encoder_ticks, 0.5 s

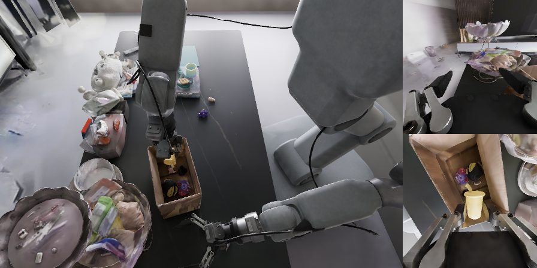R joints 39 76 -116 85 100 -36 -9, 465 -82 172, 1 2 -100, 91 -41 0, 39. L joints 76 -75 -21 -90 -15 -4 1, 535 208 180, 95 -15 -26, -14 -99 3, 100. Camera 502 323 894, -20 -52 -83, -94 35 0
2496,2915,728,3014,3191,1635,1948,39,2910,1198,1808,1029,1882,1998,2061,100

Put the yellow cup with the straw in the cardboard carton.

2403,2961,698,2924,3185,1676,1953,0,2910,1198,1808,1029,1882,1998,2061,100
